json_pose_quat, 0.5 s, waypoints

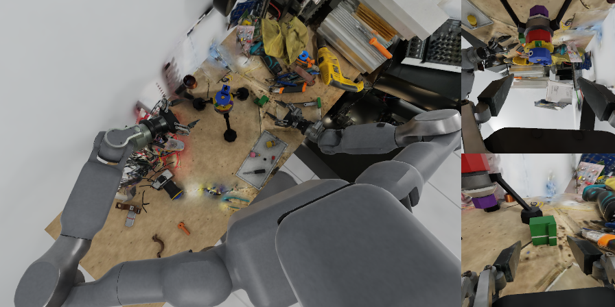R 410 -211 36, 84 48 -26, 50 -87 0, 67. L 459 121 265, 22 -80 -56, 97 24 5, 87. Camera 172 95 1094, 11 -5 -99, -39 -92 0
{"right": {"position": [0.410, -0.211, 0.036], "rotation": [0.158, -0.768, -0.204, -0.586], "gripper": 0.067}, "left": {"position": [0.459, 0.121, 0.265], "rotation": [0.382, 0.553, 0.688, -0.273], "gripper": 0.087}}

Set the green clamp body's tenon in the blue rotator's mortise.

{"right": {"position": [0.448, -0.191, 0.025], "rotation": [0.156, -0.765, -0.200, -0.592]}, "left": {"gripper": 0.088}}
